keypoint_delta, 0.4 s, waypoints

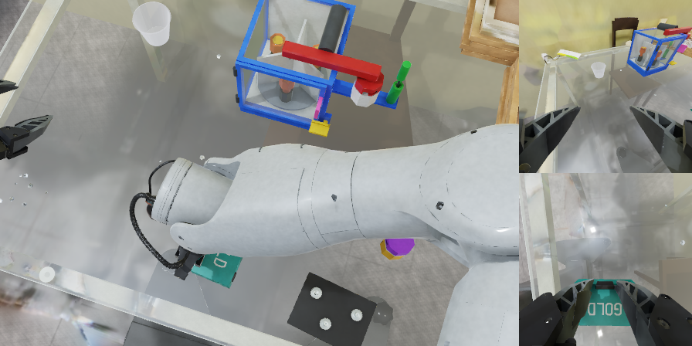R -92 794 168, -13 99 5, 39 0 92, 37. L -355 680 355, 53 58 62, 75 1 -66, 79. Camera 834, 0 94 34, 100 0 0

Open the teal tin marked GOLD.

R500500501503500508496500491
